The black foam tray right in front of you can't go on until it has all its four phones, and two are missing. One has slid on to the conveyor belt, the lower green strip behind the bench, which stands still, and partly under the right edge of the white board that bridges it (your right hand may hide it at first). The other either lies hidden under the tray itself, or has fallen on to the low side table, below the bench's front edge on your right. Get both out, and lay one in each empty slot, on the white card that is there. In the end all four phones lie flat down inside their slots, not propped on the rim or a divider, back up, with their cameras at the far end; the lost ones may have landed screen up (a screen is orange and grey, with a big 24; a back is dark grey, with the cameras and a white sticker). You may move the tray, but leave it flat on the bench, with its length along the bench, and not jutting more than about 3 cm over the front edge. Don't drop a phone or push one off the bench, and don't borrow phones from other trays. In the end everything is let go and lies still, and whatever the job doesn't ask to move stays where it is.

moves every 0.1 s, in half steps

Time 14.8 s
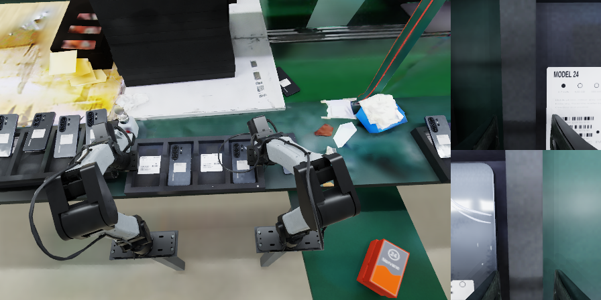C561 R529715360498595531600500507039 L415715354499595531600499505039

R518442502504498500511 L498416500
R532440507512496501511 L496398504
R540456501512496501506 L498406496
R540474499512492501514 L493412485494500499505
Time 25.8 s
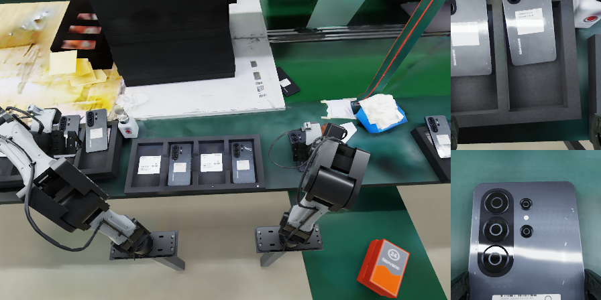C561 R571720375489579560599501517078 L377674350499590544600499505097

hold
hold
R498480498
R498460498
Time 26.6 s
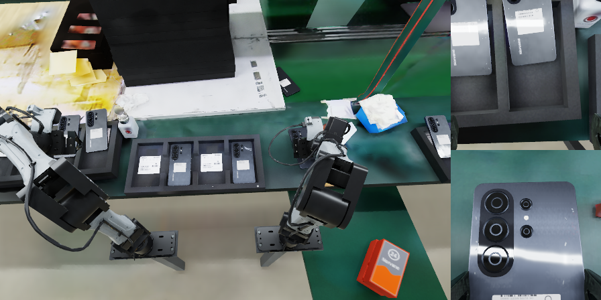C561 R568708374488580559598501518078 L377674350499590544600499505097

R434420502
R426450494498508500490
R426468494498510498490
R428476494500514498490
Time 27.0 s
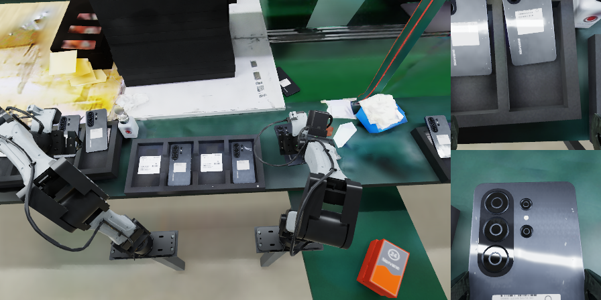C561 R554702372486581557598501522078 L377674350499590544600499505097

R432480494502516498490
R434476498504518498490
R436472503506518499490
R435470505508518499490
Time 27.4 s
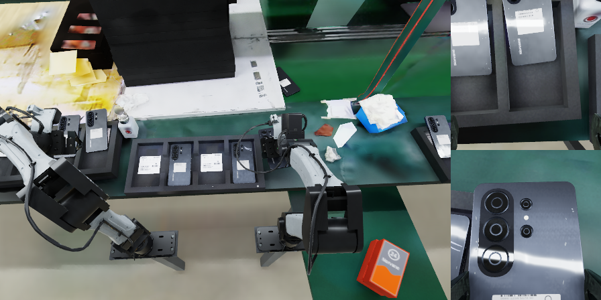C561 R539703369486583554598502522078 L377674350499590544600499505097

R435470505508518499490
R435468505510520497490
R433466506510520499490
R433464510510520499490
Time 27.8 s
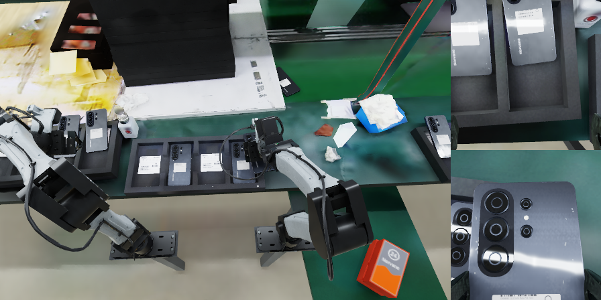C561 R526704365488584552598501522078 L377674350499590544600499505097

R432462516512522499490
R430458522514522499490
R426456522516520501490
R426456522516520501490
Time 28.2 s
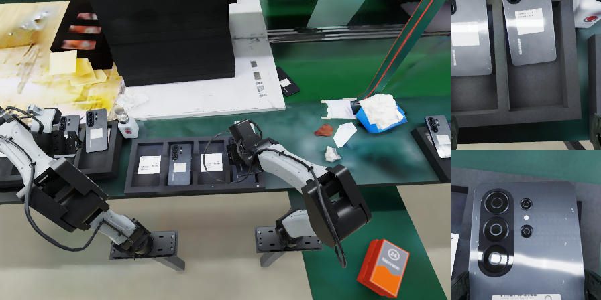C561 R513705363490585551598499520078 L377674350499590544600499505097

R424456522514520501490
R422456520514520503490
R420456519514520503490
R420458515514520503490
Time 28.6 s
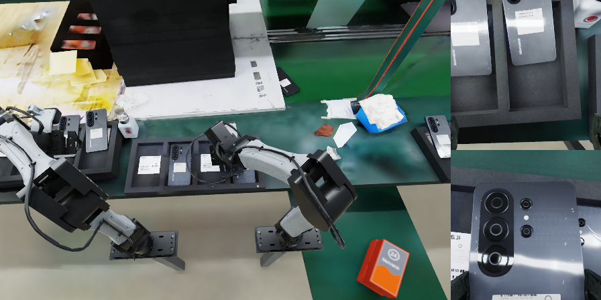C561 R499704361491586550598499518078 L377674350499590544600499505097

R420460515514518501490
R421460513514518501490
R421460513514518501490
R421462511514518501490
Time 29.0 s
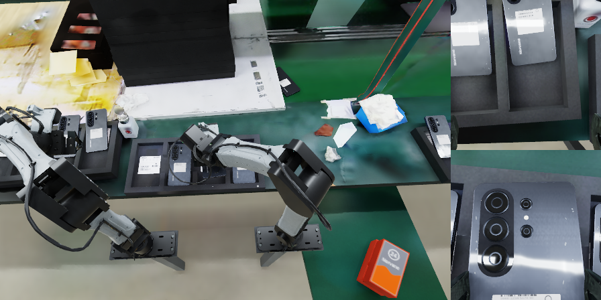C561 R485704360492586550599499516078 L377674350499590544600499505097

R421462511514516501490
R421464509514516501490
R421464509514514501490
R419464507514514499490
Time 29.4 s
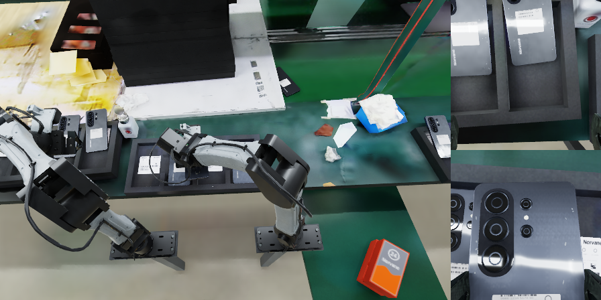C561 R470703358493586550599500514078 L377674350499590544600499505097

R419464507514514499490
R421464507514514499490
R423464506512514499490
R425466504512514499490
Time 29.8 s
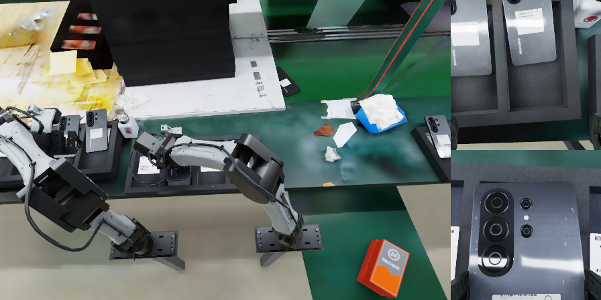C561 R457703357494586550599500513078 L377674350499590544600499505097

R426466502512512497490
R426468500512512497490
R428470500512512495490
R432470500512512495490
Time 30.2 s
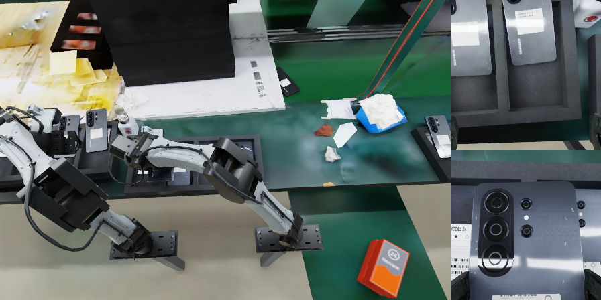C561 R440703355494587549599501511078 L377674350499590544600499505097

R461472505512510495490
R476482504513510493490
R483490507513510493490
R477494508514508495490
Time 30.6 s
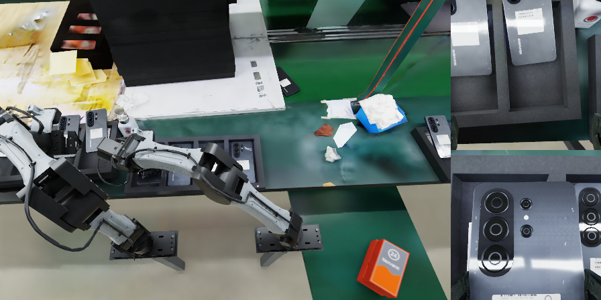C561 R434704354496587549600500509078 L377674350499590544600499505097

R477492506514506497490
R483488507514506497490
R487482511516506499490
R491482513516506499490
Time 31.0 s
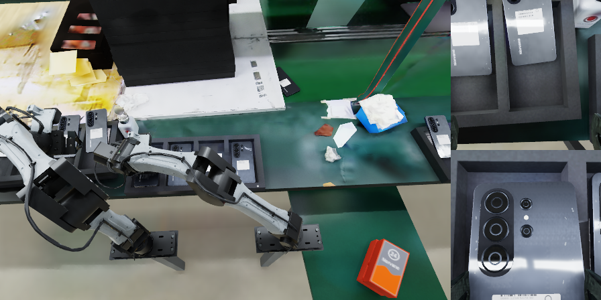C561 R431708353497588548600499508078 L377674350499590544600499505097

R493484511516506499490
R491486511516504499490
R489486511516504499490
R489484513516504501490
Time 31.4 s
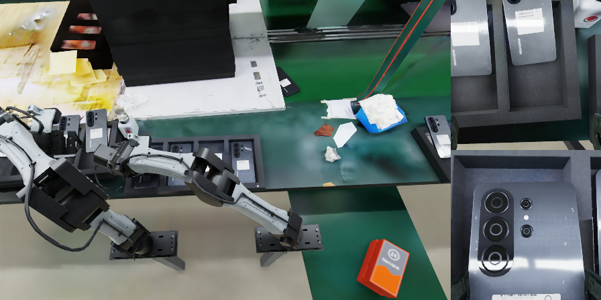C561 R430710353498588548600498508078 L377674350499590544600499505097

R489482513516504501490
R491478513516504501490
R491472513516504501490
R491470513516504503490
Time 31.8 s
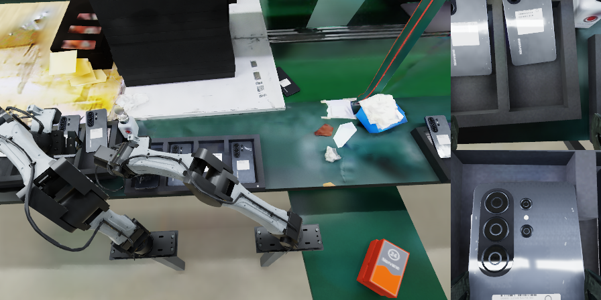C561 R430712353498588548600497508078 L377674350499590544600499505097

R491468513516504503490
R493470513516504503490
R495472514514504501490
R499478512512504501490
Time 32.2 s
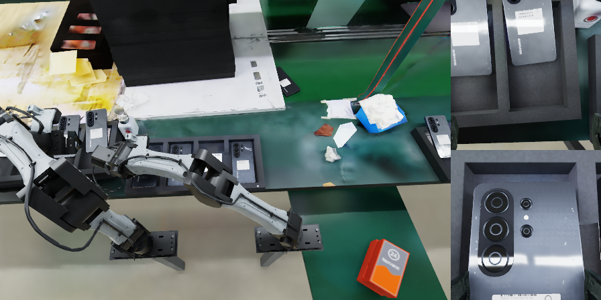C561 R429709354497585552600499507078 L377674350499590544600499505097

R503488510508504499490
R508498505
R506502501
R504502500
